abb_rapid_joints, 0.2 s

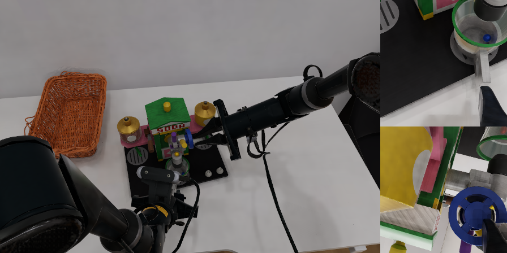R joints 8 129 -67 82 58 12, 369 -69 159, 5 85 -52, -93 -15 -33, 11. L joints -61 131 -46 -53 -42 8, 278 12 71, 67 -20 -71, -28 -96 0, 21. Camera 8 -5 695, 60 -7 -80, -11 -99 0
T_ROB_R: MoveAbsJ [8.0,129.1,-67.4,81.9,57.8,11.5], vmax, fine, tool0;
T_ROB_R: g_MoveTo 11.1;
T_ROB_L: MoveAbsJ [-61.5,131.4,-46.1,-52.5,-41.8,8.0], vmax, fine, tool0;
T_ROB_L: g_MoveTo 20.7;

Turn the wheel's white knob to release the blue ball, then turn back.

T_ROB_R: MoveAbsJ [8.0,130.0,-66.4,81.9,56.9,9.9], vmax, fine, tool0;
T_ROB_R: g_MoveTo 5.4;
T_ROB_L: g_MoveTo 21.5;
